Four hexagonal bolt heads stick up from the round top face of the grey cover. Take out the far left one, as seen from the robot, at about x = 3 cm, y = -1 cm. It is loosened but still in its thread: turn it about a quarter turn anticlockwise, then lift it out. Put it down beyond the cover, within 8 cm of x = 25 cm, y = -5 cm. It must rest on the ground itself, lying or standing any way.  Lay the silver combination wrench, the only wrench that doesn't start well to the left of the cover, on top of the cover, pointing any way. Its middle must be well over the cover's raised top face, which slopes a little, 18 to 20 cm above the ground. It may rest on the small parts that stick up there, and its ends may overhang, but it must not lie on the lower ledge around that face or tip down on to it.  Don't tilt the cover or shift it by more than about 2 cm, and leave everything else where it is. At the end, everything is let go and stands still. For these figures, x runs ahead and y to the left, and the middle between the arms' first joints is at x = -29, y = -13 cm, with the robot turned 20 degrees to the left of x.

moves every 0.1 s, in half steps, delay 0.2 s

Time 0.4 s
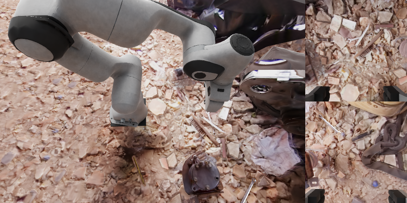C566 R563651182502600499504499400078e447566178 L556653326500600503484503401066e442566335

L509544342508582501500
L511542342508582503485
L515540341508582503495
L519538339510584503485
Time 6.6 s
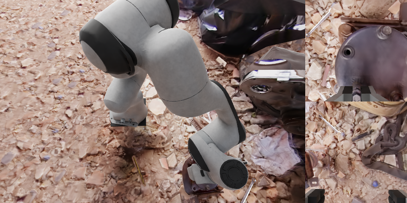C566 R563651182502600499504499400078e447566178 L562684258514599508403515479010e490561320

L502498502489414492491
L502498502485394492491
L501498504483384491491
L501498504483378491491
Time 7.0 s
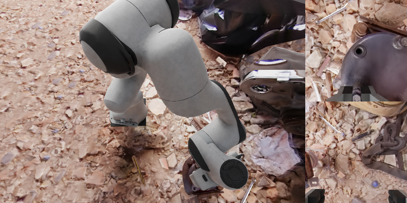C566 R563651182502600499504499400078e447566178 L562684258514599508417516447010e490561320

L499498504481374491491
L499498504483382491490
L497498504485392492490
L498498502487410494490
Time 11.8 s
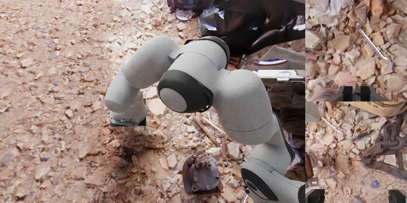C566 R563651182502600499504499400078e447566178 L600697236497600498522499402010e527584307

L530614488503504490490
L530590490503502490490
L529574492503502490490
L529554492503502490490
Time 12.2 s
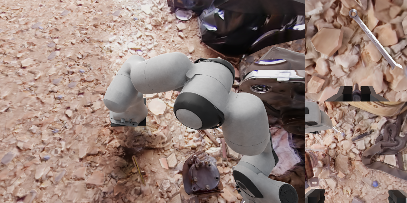C566 R563651182502600499504499400078e447566178 L602719235496600498521499402010e536597302

L529540492503502490490
L527522494503502490490
L527510494503502490490
L525502494503502490490
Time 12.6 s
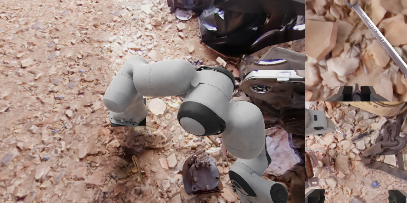C566 R563651182502600499504499400078e447566178 L602728235495600498521499402010e539603299

L525498496504502488490
L523500495503502490490
L523500497503502490490
L519500497503500492490
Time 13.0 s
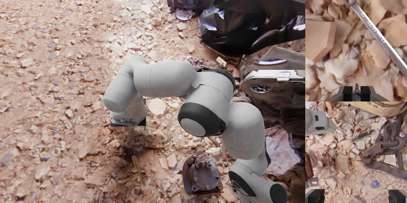C566 R563651182502600499504499400078e447566178 L603728234496600498520499402010e539604299

L513502496503498494490
L507504497
L502504498
hold
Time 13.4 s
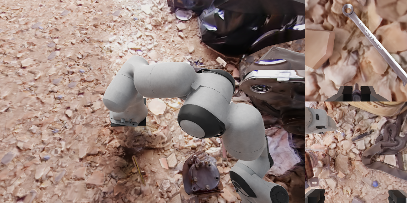C566 R563651182502600499504499400078e447566178 L606728234500600500519500402010e539605298

hold
hold
hold
hold
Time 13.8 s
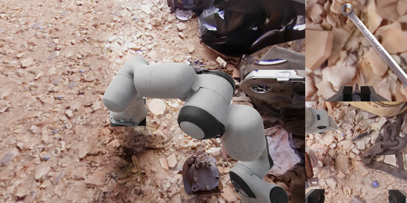C566 R563651182502600499504499400078e447566178 L606729234500600500520500402010e539605298

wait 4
L498498500500500500518
L498498500500500500518
L498498500500500500517
hold
hold
hold
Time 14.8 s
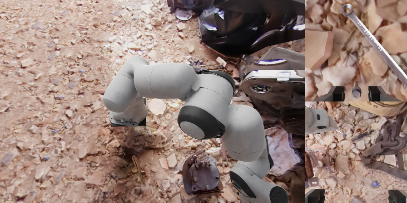C566 R563651182502600499504499400078e447566178 L606729234500600500520500402028e539605298

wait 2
L502482500
L506466499
L525460496500478500500
L540458492500456502500
L552472491499440504505
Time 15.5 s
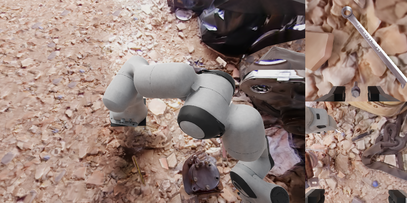C566 R563651182502600499504499400078e447566178 L607727233501600500521499402027e539605298

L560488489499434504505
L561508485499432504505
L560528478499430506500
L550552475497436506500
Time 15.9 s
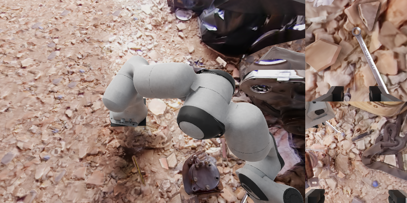C566 R563651182502600499504499400078e447566178 L614721233502600500548499412031e539605297

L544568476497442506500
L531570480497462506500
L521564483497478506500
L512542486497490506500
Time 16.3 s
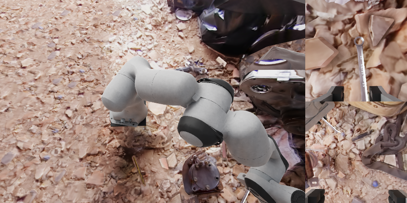C566 R563651182502600499504499400078e447566178 L621726232502600501573499432031e540612294

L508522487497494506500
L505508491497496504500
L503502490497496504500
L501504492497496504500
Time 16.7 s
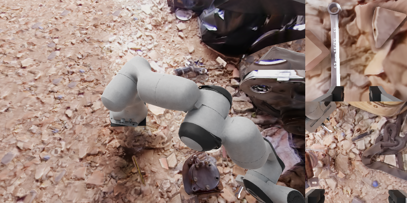C566 R563651182502600499504499400078e447566178 L623732231502600501577499436031e542619292

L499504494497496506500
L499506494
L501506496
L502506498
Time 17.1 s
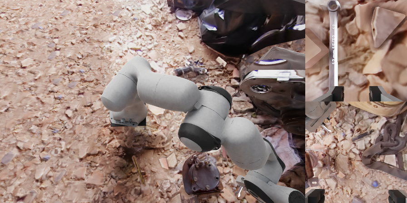C566 R563651182502600499504499400078e447566178 L623731230501600500578499438031e541619292

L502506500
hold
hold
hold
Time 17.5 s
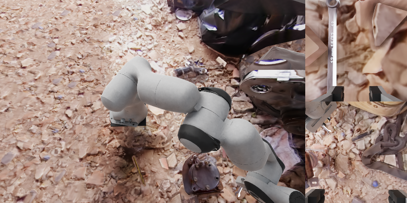C566 R563651182502600499504499400078e447566178 L623732230500600500579500438031e541621291

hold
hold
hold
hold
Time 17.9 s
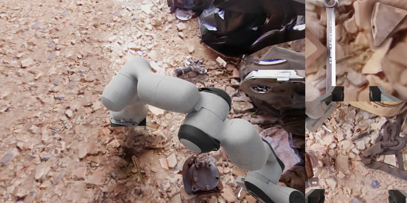C566 R563651182502600499504499400078e447566178 L623733230500600500578500437031e542621291

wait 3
L492496511
L485496522
L477496533500500500496
L470494542
L472490538
L470488538
L471488534
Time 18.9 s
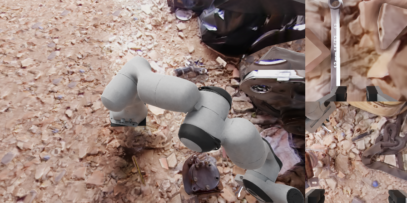C566 R563651182502600499504499400078e447566178 L622734233500600500578500437024e542620292

L474490529
L477496521
L481502518
L484500512
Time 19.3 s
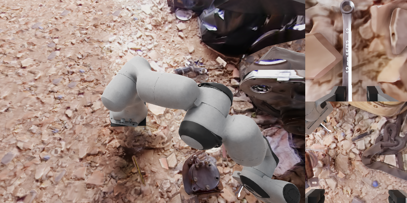C566 R563651182502600499504499400078e447566178 L620734236499600500578501437025e541617293

L486502510
L489504508
L489506508
L491510509
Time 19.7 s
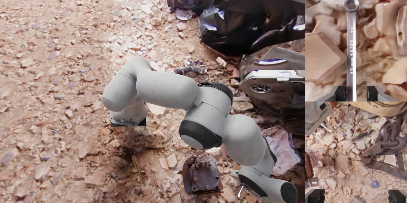C566 R563651182502600499504499400078e447566178 L619735237499600500578501437025e541616293

L491508507
L493506505
L493504505
L493504505
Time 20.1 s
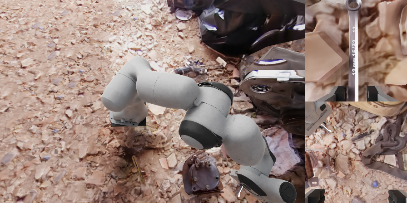C566 R563651182502600499504499400078e447566178 L619736237499600501578501437025e541616293

L493504505
L493504505
L493504505
L495500503
L497496504
L497496504
